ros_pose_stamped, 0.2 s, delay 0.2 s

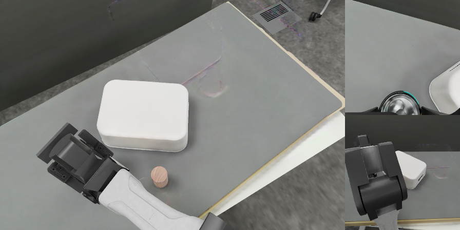R 432 8 95, 70 1 -72, 2 -100 0, 73. Camera 149 -1 759, 25 -34 -91, -81 -58 -1
pose: {position: {x: 0.4324, y: 0.0081, z: 0.0947}, orientation: {x: -0.927, y: -0.007, z: -0.376, w: 0.005}}
gripper: {position: 0.0728}

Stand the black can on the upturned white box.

pose: {position: {x: 0.4342, y: 0.0082, z: 0.0913}, orientation: {x: -0.927, y: -0.007, z: -0.374, w: 0.005}}
gripper: {position: 0.0740}
